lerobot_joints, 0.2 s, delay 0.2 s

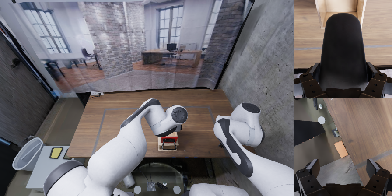R joints -6 -43 -18 -156 -13 114 -122, 293 -385 286, 0 0 -100, 90 -44 0, 73. L joints -19 -16 -22 -137 28 146 75, 446 -82 347, 57 -2 -82, 3 100 0, 67. Camera -57 46 1089, 66 2 -75, -1 -100 -3
{"right_j1.pos": -5.6, "right_j2.pos": -43.3, "right_j3.pos": -17.5, "right_j4.pos": -156.3, "right_j5.pos": -12.9, "right_j6.pos": 113.8, "right_j7.pos": -122.4, "right_grip.pos": 86, "left_j1.pos": -19.2, "left_j2.pos": -16.1, "left_j3.pos": -21.6, "left_j4.pos": -137.0, "left_j5.pos": 28.1, "left_j6.pos": 145.9, "left_j7.pos": 75.0, "left_grip.pos": 79}

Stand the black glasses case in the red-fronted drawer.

{"right_j1.pos": -5.6, "right_j2.pos": -43.3, "right_j3.pos": -17.5, "right_j4.pos": -156.3, "right_j5.pos": -12.9, "right_j6.pos": 113.8, "right_j7.pos": -122.4, "right_grip.pos": 85, "left_j1.pos": -19.0, "left_j2.pos": -14.3, "left_j3.pos": -21.5, "left_j4.pos": -135.7, "left_j5.pos": 28.9, "left_j6.pos": 146.1, "left_j7.pos": 74.6, "left_grip.pos": 32}
